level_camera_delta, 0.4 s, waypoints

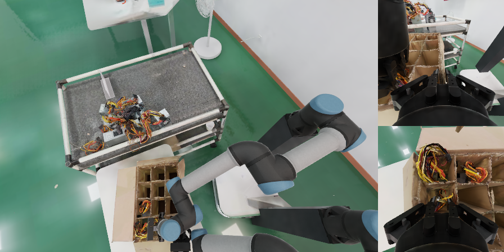R -159 1104 -82, -31 95 -1, -3 0 100, 27. L -40 1094 -72, -3 54 84, 100 -1 3, 17. Camera 1159, 0 91 42, 100 0 0

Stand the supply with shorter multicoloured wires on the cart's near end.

R500426501500500500473 L500500500500500500483
